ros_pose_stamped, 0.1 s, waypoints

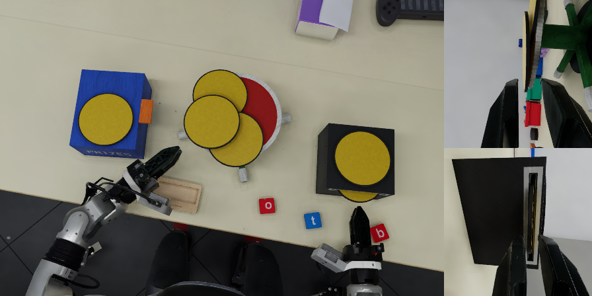R 232 -251 80, 98 13 -12, 12 1 99, 12. L 291 116 102, 73 -68 6, 0 -9 -100, 20. Camera 134 -1 846, 24 4 -97, 16 -99 0
right_pose: {position: {x: 0.2320, y: -0.2508, z: 0.0801}, orientation: {x: 0.495, y: 0.560, z: 0.499, w: 0.438}}
right_gripper: {position: 0.0124}
left_pose: {position: {x: 0.2906, y: 0.1163, z: 0.1021}, orientation: {x: -0.294, y: 0.619, z: -0.676, w: 0.270}}
left_gripper: {position: 0.0196}

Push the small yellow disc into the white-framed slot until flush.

right_pose: {position: {x: 0.2326, y: -0.2538, z: 0.0682}, orientation: {x: 0.497, y: 0.558, z: 0.498, w: 0.441}}
right_gripper: {position: 0.0118}
left_pose: {position: {x: 0.2901, y: 0.1169, z: 0.1016}, orientation: {x: -0.293, y: 0.619, z: -0.676, w: 0.273}}
left_gripper: {position: 0.0204}
